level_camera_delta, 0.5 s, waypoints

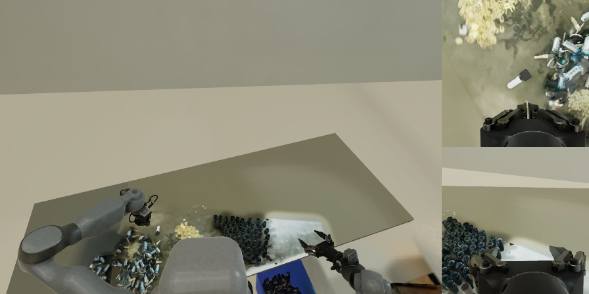R 375 997 351, -34 58 74, 91 1 41, 89. L -412 1161 469, 0 100 0, -53 0 -85, 6. Camera 1236, -1 75 67, 100 1 0

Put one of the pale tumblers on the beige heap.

L476496480500501500495
